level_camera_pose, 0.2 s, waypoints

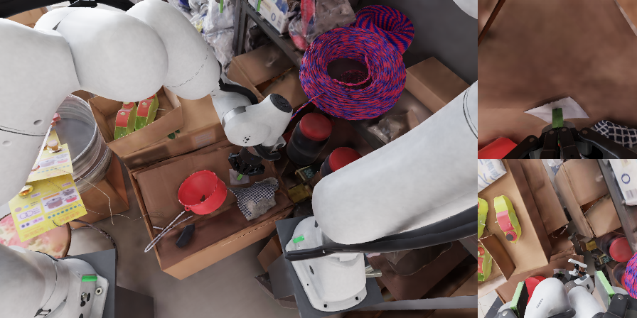R 36 414 663, -1 99 10, 98 -1 20, 87. L 78 855 420, -22 96 -14, 94 18 -29, 0. Camera 718, 8 87 49, 100 -9 0
R509603416499599510598499520087 L519714355478596486594518471000

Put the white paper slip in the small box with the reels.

R509603416499599510598499520088 L520714357478597486594517471000
